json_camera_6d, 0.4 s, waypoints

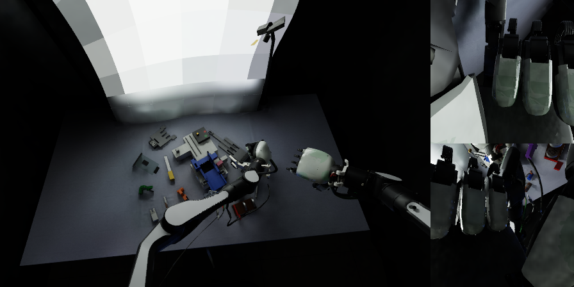R 296 112 791, -32 71 62, 81 55 -21, 55, tips 50 116 67, 57 39 75, 21 75 0, 32 74 -16, 44 72 -32. L 129 61 1018, -15 35 93, 65 -67 36, 42, tips 37 -107 69, 40 -42 76, 15 -76 5, 30 -74 -7, 46 -73 -20. Camera 953, 0 -45 -89
{"right": {"position": [0.296, 0.112, 0.791], "rotation": [0.493, -0.437, 0.752, 0.809, 0.548, -0.212], "gripper": 0.055, "thumb": [0.050, 0.116, 0.067], "index": [0.057, 0.039, 0.075], "middle": [0.021, 0.075, 0.000], "ring": [0.032, 0.074, -0.016], "little": [0.044, 0.072, -0.032]}, "left": {"position": [0.129, 0.061, 1.018], "rotation": [-0.744, -0.656, 0.127, 0.651, -0.669, 0.358], "gripper": 0.042, "thumb": [0.037, -0.107, 0.069], "index": [0.040, -0.042, 0.076], "middle": [0.015, -0.076, 0.005], "ring": [0.030, -0.074, -0.007], "little": [0.046, -0.073, -0.020]}}

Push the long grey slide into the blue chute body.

{"right": {"position": [0.296, 0.112, 0.791], "rotation": [0.495, -0.435, 0.752, 0.808, 0.549, -0.213], "gripper": 0.061, "thumb": [0.050, 0.115, 0.067], "index": [0.057, 0.039, 0.074], "middle": [0.021, 0.075, 0.000], "ring": [0.032, 0.074, -0.016], "little": [0.044, 0.072, -0.032]}, "left": {"position": [0.130, 0.041, 0.984], "rotation": [-0.749, -0.651, 0.123, 0.647, -0.678, 0.349], "gripper": 0.000, "thumb": [0.037, -0.107, 0.069], "index": [0.040, -0.042, 0.076], "middle": [0.016, -0.076, 0.005], "ring": [0.030, -0.074, -0.007], "little": [0.046, -0.073, -0.020]}}
